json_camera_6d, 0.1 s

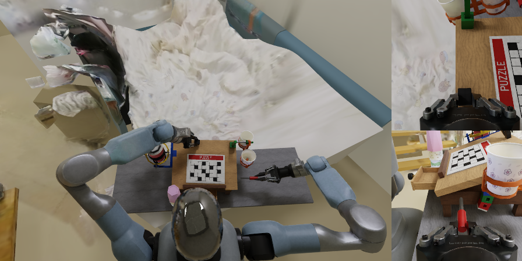R 319 251 1157, -86 29 43, 1 -82 57, 16. L 10 63 1168, 51 20 83, 0 97 -23, 24. Camera 1296, -2 -56 -83
{"right": {"position": [0.319, 0.251, 1.157], "rotation": [-0.516, -0.496, -0.699, 0.012, -0.820, 0.573], "gripper": 0.016}, "left": {"position": [0.010, 0.063, 1.168], "rotation": [0.858, -0.114, -0.501, -0.005, 0.973, -0.230], "gripper": 0.024}}

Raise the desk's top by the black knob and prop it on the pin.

{"right": {"position": [0.319, 0.251, 1.157], "rotation": [-0.516, -0.496, -0.698, 0.012, -0.820, 0.573], "gripper": 0.000}, "left": {"position": [0.009, 0.062, 1.141], "rotation": [0.853, -0.069, -0.517, -0.009, 0.989, -0.146], "gripper": 0.000}}
